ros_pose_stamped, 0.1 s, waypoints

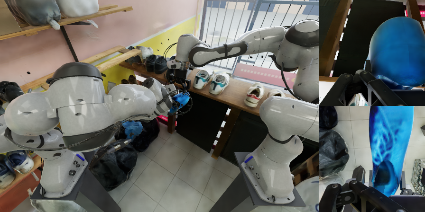R 441 -97 143, -12 9 -99, -58 -81 0, 89. L 394 -67 71, 46 -39 -80, 58 81 -7, 66. Camera -331 -22 720, 74 5 -67, 3 -100 -4
right_pose: {position: {x: 0.4409, y: -0.0968, z: 0.1427}, orientation: {x: -0.950, y: 0.304, z: 0.070, w: 0.025}}
right_gripper: {position: 0.0888}
left_pose: {position: {x: 0.3936, y: -0.0669, z: 0.0705}, orientation: {x: 0.277, y: 0.907, z: -0.127, w: 0.290}}
left_gripper: {position: 0.0659}

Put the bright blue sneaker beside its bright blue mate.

right_pose: {position: {x: 0.4084, y: -0.1307, z: 0.2165}, orientation: {x: -0.950, y: 0.303, z: 0.075, w: 0.014}}
left_pose: {position: {x: 0.3995, y: 0.0025, z: 0.0596}, orientation: {x: 0.192, y: 0.928, z: -0.098, w: 0.304}}
left_gripper: {position: 0.0273}
